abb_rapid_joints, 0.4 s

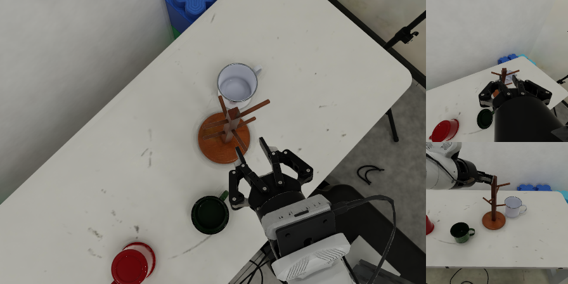R joints 92 65 155 -120 -74 -61 89, 463 -21 365, 84 -11 -53, -13 -99 1, 41. Camera 433 70 914, 13 -7 -99, -47 -88 0
MoveAbsJ [91.8,64.7,154.9,-120.2,-74.0,-61.0,89.4], vmax, fine, tool0;
g_MoveTo 41.0;

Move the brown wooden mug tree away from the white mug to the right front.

MoveAbsJ [84.1,67.9,150.1,-120.5,-85.0,-55.6,95.3], vmax, fine, tool0;
g_MoveTo 42.4;
